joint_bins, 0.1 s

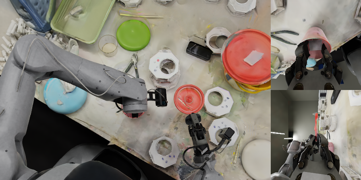R joints -88 -75 83 -86 13 -12 42, 444 -96 134, 67 74 0, 0 0 -100, 5. L joints 2 -61 20 -98 3 21 -62, 347 105 80, 0 0 -100, -76 -65 0, 40. Camera 236 20 1167, 15 11 -98, 59 -81 0

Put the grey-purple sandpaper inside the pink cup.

128 128 128 128 128 128 128 0 129 127 128 129 129 128 129 75
